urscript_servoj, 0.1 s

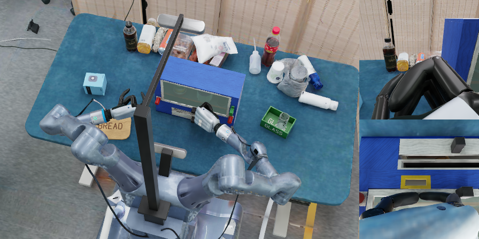R joints 17 -103 51 -83 -11 -26 -203, 421 -76 111, 78 -2 -62, 3 100 0, 0, tips 1 97 105, -13 106 139, -20 78 90, -37 80 83, -54 81 72. L joints -28 -93 3 -41 124 100 83, 389 233 180, 100 -3 -9, -3 -100 0, 49, tips 1 90 129, 19 129 152, 19 79 82, 36 83 73, 54 83 67. Camera -562 -215 1787, 47 13 -87, 26 -96 0
servoj([0.2966, -1.8015, 0.8933, -1.4532, -0.1883, -0.4564, -3.5407]) # right
rq_move(254) # right
set_thumb([0.001, 0.097, 0.105]) # right
set_index([-0.013, 0.106, 0.139]) # right
set_middle([-0.020, 0.078, 0.090]) # right
set_ring([-0.037, 0.080, 0.083]) # right
set_little([-0.054, 0.081, 0.072]) # right
servoj([-0.4902, -1.6254, 0.0555, -0.7214, 2.1609, 1.7426, 1.4525]) # left
rq_move(136) # left
set_thumb([0.001, 0.090, 0.129]) # left
set_index([0.019, 0.129, 0.152]) # left
set_middle([0.019, 0.079, 0.082]) # left
set_ring([0.036, 0.083, 0.073]) # left
set_little([0.054, 0.083, 0.067]) # left

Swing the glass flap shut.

servoj([0.2871, -1.8012, 0.8909, -1.4588, -0.1903, -0.4545, -3.5446]) # right
rq_move(255) # right
set_index([-0.013, 0.105, 0.139]) # right
rq_move(120) # left
